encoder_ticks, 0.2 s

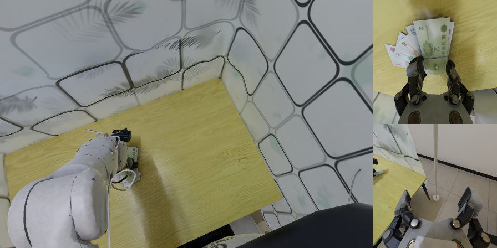R joints -54 9 35 -73 -12 -48 -19, 454 -558 305, 84 46 -28, 47 -88 -1, 120. L joints 157 100 -92 -77 -77 -9 -25, 429 180 28, 0 0 -100, -41 -91 0, 52. Camera 217 21 912, 31 -13 -94, -38 -92 0
1430,2150,2451,1214,1907,1502,1834,120,3838,3181,1005,1167,1168,1943,1768,52

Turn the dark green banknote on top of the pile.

1430,2150,2451,1214,1907,1502,1834,120,3834,3174,992,1153,1252,1925,1787,41
